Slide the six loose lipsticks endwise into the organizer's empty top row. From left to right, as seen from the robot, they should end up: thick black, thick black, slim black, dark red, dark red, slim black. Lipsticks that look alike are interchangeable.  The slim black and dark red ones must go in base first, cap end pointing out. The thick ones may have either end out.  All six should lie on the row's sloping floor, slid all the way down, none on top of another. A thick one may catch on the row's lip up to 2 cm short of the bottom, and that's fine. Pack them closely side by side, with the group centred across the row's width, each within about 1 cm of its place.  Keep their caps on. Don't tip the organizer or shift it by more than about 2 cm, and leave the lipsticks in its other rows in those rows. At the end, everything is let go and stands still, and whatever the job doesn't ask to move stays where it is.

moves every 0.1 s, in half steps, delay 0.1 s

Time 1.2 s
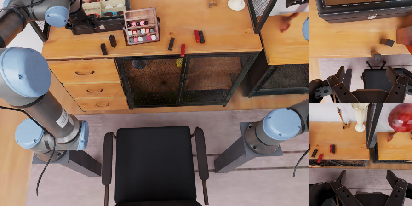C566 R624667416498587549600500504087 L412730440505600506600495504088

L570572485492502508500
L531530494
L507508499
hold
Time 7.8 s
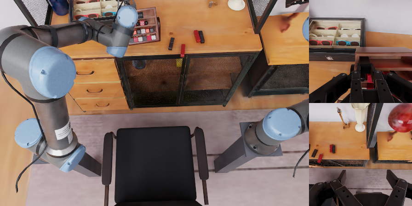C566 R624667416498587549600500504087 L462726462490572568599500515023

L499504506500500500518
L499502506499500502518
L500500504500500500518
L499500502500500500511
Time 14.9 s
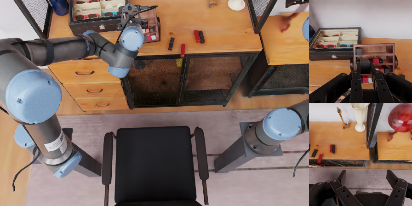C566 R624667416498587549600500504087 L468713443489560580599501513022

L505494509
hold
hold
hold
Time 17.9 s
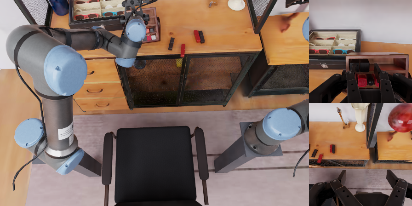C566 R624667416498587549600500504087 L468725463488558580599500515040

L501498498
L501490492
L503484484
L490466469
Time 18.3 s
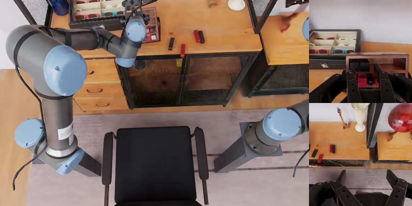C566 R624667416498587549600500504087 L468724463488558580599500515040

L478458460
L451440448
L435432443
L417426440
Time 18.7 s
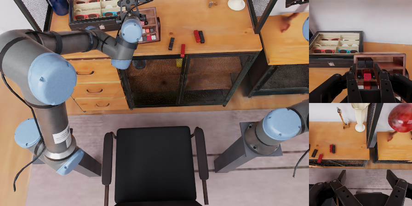C566 R624667416498587549600500504087 L463716455488558580599500515040

L417428440
L414430442
L414430442
L413430444
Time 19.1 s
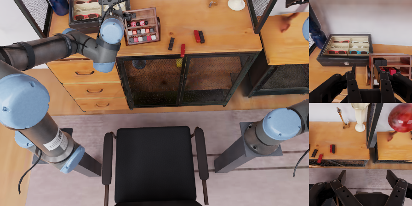C566 R624667416498587549600500504087 L448704445488558580599500515040

L414430442
L413432444
L411432444
L411434444
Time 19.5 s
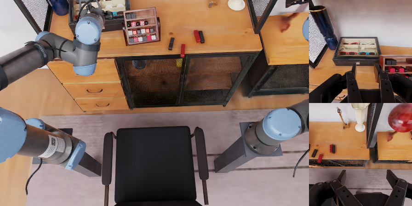C566 R624667416498587549600500504087 L432691435488558580599500515040

L411432444
L426446454
L442458463
L471480481
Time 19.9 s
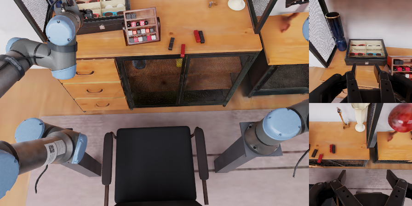C566 R624667416498587549600500504087 L417680426488558581599500515040

L489492491
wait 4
R498502505
R489512519
R476526540
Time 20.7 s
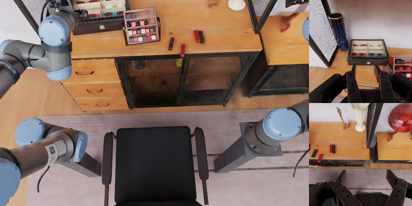C566 R624667416498587549600500504087 L415678424488558581599500515040

R461544559503498499500
R448558573
R436572586505498498500
R425586591
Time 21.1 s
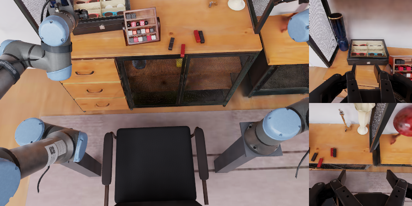C566 R616675427498586550600500505087 L415678424488558580599500515040

R414600591505498498500
R405614587505498498500
R398624578508496497500
R394632567507496499500
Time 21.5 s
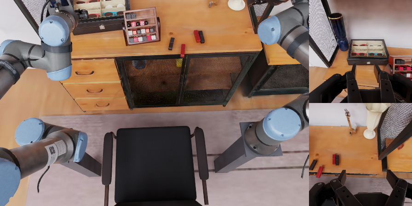C566 R601693443498585553600498506087 L415678424488558580599500515040

R394638552507496499500
R399642536507498499500
R405640522509498500500
R412636507508498501500
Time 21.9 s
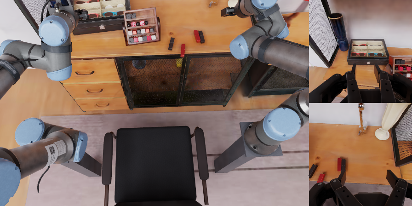C566 R582717452497582557600497508087 L415678424488558580599500515040

R422630494508496501500
R431622483508496501500
R443612475508496501500
R452598470507498503500
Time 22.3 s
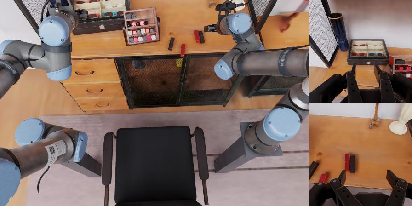C566 R568740451495578562599498510087 L415678424488558580599500515040

R462584468505498502500
R471572467505498502500
R481558470505498502500
R487546475
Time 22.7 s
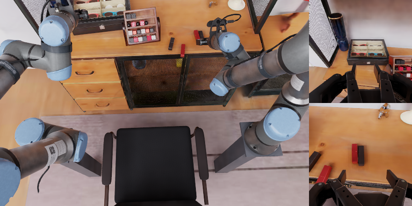C566 R561754446493576565599500512087 L415678424488558580599500515040

R491532481504498502500
R495520487
R499510493
hold
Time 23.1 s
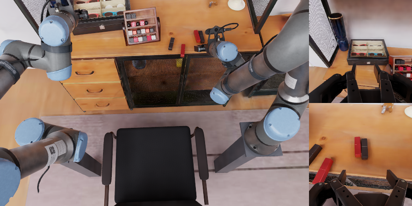C566 R560760442491574566599500513087 L415678424488558580599500515040

hold
hold
hold
R501510503513498501460
R502520505523494502460
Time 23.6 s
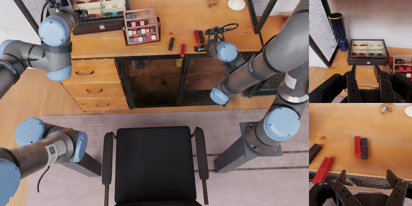C566 R560760442491574566599500513087 L415678424488558580599500515040

R503530508535492505460
R503528512539492506467
R502526516541494507481
R499520522541496505492
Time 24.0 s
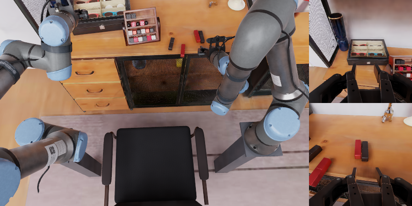C566 R560764444486558580599501517040 L415678424488558580599500515040

R496512524531498505500
R494508524523500503500
R496502524510500502500
R495502526
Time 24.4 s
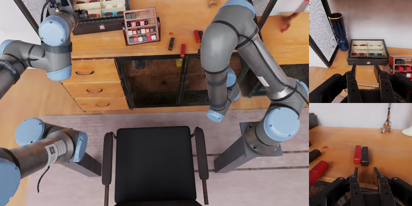C566 R560766448483542589598500518036 L415678424488558580599500515040

R496500529
R492500527
R494498528
R493498525
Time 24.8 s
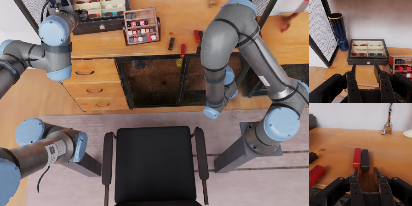C566 R559767453483541590598500518036 L415678424488558580599500515040

R496496518500500500464
R496498509500500500464
R498496504500500500466
R498498504500500500480
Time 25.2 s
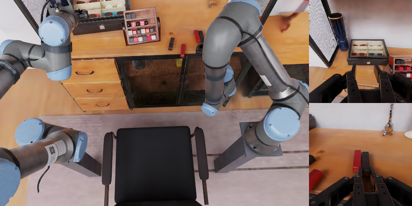C566 R558767456484541590598500518020 L415678424488558580599500515040

R499498502500500500480
R499498502500500500480
R499486497
R501476494
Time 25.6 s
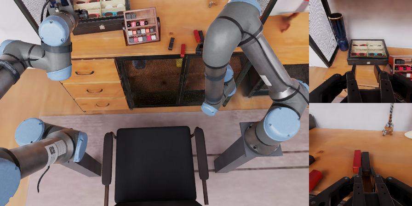C566 R558767456484541590598500518020 L415678424488558580599500515040

R498458479
R496448470
R472436449497500501490
R451432437496500500490
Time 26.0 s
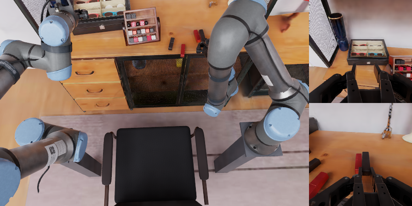C566 R558760452484541590598499518020 L415678424488558580599500515040

R423432442485500500490
R412434457476502496490
R404432475469502497490
R399432482469502497490
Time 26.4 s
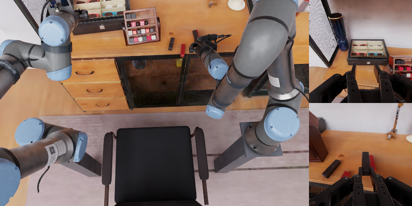C566 R545749443485551585598499517020 L415678424488558580599500515040

R398434492469500497490
R397434496469500495490
R397434501469500495490
R398434503469502495490
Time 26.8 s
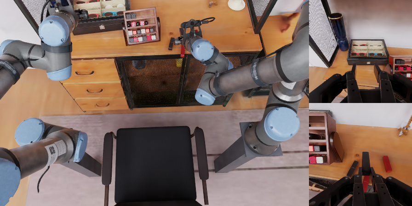C566 R529739441487565575599500517020 L415678424488558580599500515040

R398434508467502496490
R400434513467502496490
R401434517467502496490
R402438518469502495490
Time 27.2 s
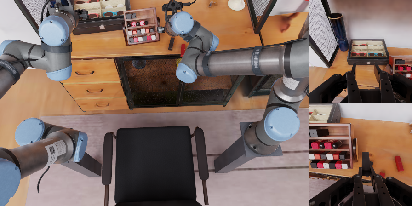C566 R508726443490581558599500516020 L415678424488558580599500515040

R403438521469502495490
R404438524467502494490
R423450521474500495490
R442462518480500496490
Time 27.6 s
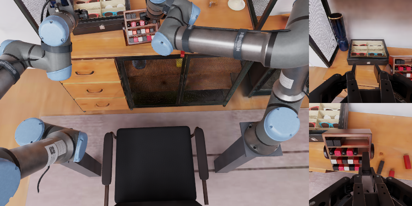C566 R491715446494591541599500515020 L415678424488558580599500515040

R474484508492500499490
R489492506
hold
R500496500
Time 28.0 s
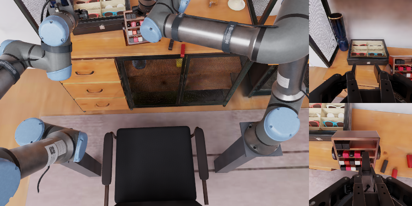C566 R486712448495593536599500515020 L415678424488558580599500515040

R500496500
R500496500
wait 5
R489500504
R477500507
R468504512499498502490
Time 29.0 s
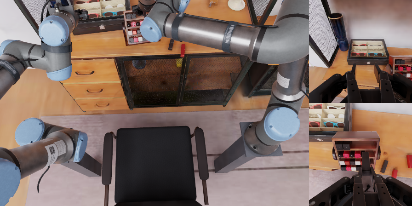C566 R485711448495593536599500515020 L415678424488558580599500515040

R468508512
R469512515
R471512516499498502490
R477518518
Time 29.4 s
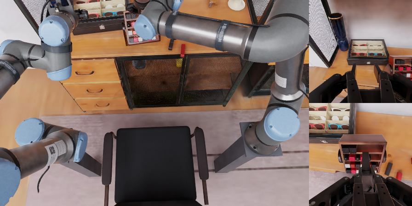C566 R480711451493593536599501516020 L415678424488558580599500515040

R480520520
R488526523
R491528525
R496522518
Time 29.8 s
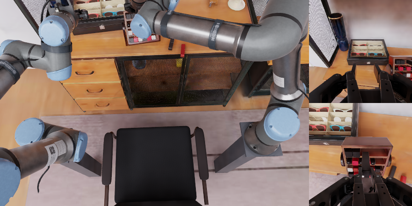C566 R476714454492593535599502517020 L415678424488558580599500515040

R495522515
R495526515
R494522513
R494522515
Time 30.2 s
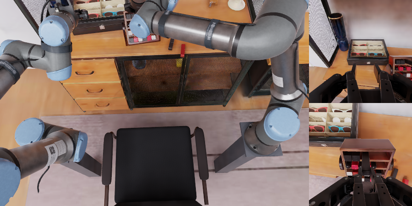C566 R476717457492593535599502516020 L415678424488558580599500515040

R494524515
R494524513
R494522513
R494524515
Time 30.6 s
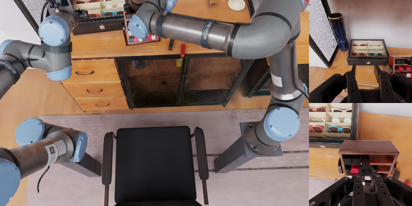C566 R475720460492593535599502516020 L415678424488558580599500515040

R494528519
R495526517
R496520514
R498516510
